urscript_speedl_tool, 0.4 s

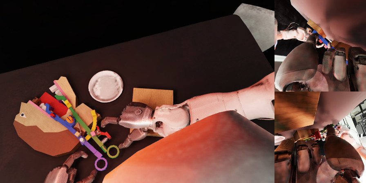R -75 746 139, -56 79 -26, 64 21 -74, 79, tips -66 -47 199, -64 -141 200, -28 -77 96, -8 -81 89, 9 -88 81. L -160 755 37, 69 56 46, -59 7 80, 48, tips -58 64 197, -56 122 198, -29 79 95, -10 81 92, 9 87 82. Camera 801, 0 93 37, 100 0 0

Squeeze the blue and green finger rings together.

speedl(in_tool([-0.007, 0.004, 0.004, 0.03, 0.02, 0.05]), a=5) # right
rq_move(35) # right
set_thumb([0.000, 0.000, 0.000]) # right
set_index([0.000, 0.000, 0.000]) # right
set_middle([0.000, 0.000, 0.000]) # right
set_ring([0.000, 0.000, 0.000]) # right
set_little([0.000, 0.000, 0.000]) # right
speedl(in_tool([0.000, 0.000, 0.000, 0.00, 0.00, 0.00]), a=5) # left
rq_move(124) # left
set_thumb([0.000, 0.000, 0.000]) # left
set_index([0.000, 0.000, 0.000]) # left
set_middle([0.000, 0.000, 0.000]) # left
set_ring([0.000, 0.000, 0.000]) # left
set_little([0.000, 0.000, 0.000]) # left
